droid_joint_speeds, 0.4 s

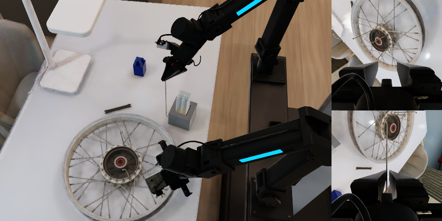R joints 22 84 51 -14 -10 66, 350 -73 315, 53 43 -73, 45 59 67, 2. L joints 4 74 35 -15 15 -45, 315 231 272, 55 -19 -81, -54 66 -52, 34. Camera 246 607 1218, 8 -52 -85, -99 -15 0

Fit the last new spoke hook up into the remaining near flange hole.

[-0.11, 0.26, -0.18, 0.75, -0.46, 0.90, 1.00, -0.14, 0.23, 0.11, 0.33, 0.59, -0.88, 0.57]
